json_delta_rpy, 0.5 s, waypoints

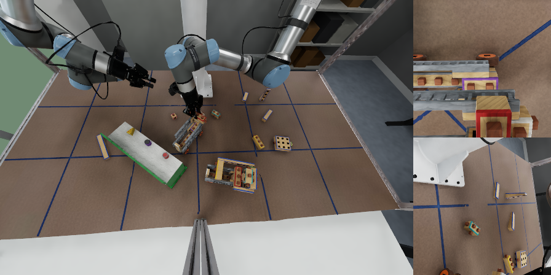R 327 -221 334, -3 83 -56, 11 56 82, 42. L 455 0 232, 16 22 -96, -79 61 1, 32. Camera 857 1 809, -41 7 -91, 6 100 5

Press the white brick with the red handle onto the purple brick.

{"right": {"position": {"x": -0.1, "y": 0.1, "z": 0.1}, "rotation": {"roll": -0.1, "pitch": 0.0, "yaw": 0.0}, "grip": 0.48}, "left": {"position": {"x": 9.9, "y": -23.1, "z": -20.7}, "rotation": {"roll": -0.2, "pitch": 0.0, "yaw": -0.1}, "grip": 0.00}}
